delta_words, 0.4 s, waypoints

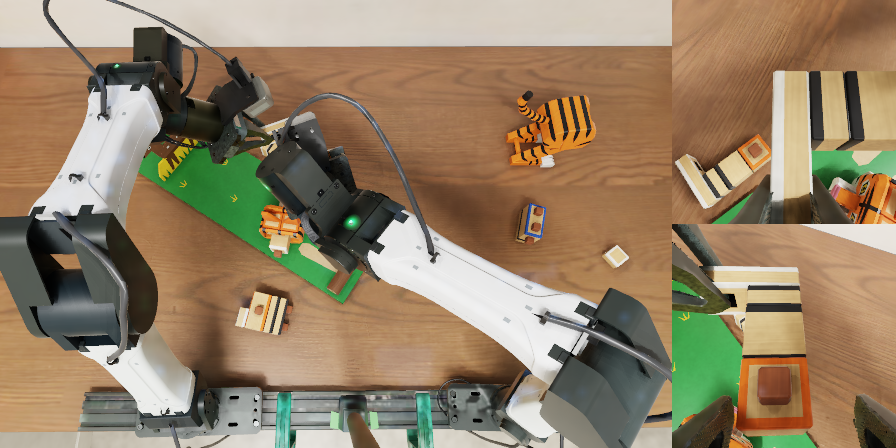R -40 577 296, -19 63 75, 94 -11 33, 59. L -115 598 358, 71 68 19, 35 -10 -93, 15. Camera 784, 0 95 33, 100 0 0

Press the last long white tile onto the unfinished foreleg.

R right 7 up 18 near 20 tipleft 1 open 1 L right 7 up 1 near 2 tipnear 1 cw 1 tipright 2 close 15
